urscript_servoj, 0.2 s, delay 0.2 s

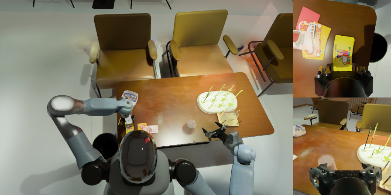R joints -132 50 110 121 53 -32 -49, 305 -456 164, 75 30 -58, 38 -92 1, 103. L joints 122 58 -83 -115 -10 -2 61, 365 90 25, 2 0 -100, -24 97 -1, 58. Camera -95 -15 1231, 50 -2 -87, -1 -100 2
servoj([-2.3015, 0.8750, 1.9142, 2.1192, 0.9224, -0.5589, -0.8537]) # right
rq_move(0) # right
servoj([2.1360, 1.0093, -1.4445, -2.0080, -0.1671, -0.0287, 1.0579]) # left
rq_move(112) # left

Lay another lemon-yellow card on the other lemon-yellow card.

servoj([2.1503, 1.0099, -1.4368, -2.0063, -0.1503, -0.0247, 1.0401]) # left
rq_move(80) # left
